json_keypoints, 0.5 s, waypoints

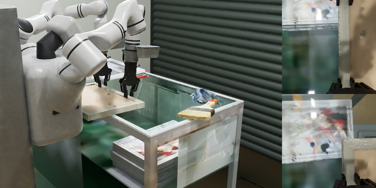R 338 8 33, -10 1 -100, -100 1 10, 25. L 338 200 33, 0 0 -100, -100 1 0, 25. Camera -479 -1073 494, 60 73 -32, 77 -63 0
{"right": {"points": [349.2, 6.5, 152.7, 359.9, 7.8, 31.2, 315.5, 8.3, 35.4]}, "left": {"points": [338.6, 200.4, 152.8, 315.7, 200.3, 32.9, 360.4, 199.8, 32.7]}}

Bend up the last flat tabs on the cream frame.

{"right": {"points": [345.8, 6.3, 151.9, 364.6, 6.4, 30.0, 307.9, 7.5, 34.6]}, "left": {"points": [338.8, 200.1, 153.3, 320.4, 200.4, 33.3, 356.0, 200.0, 33.2]}}
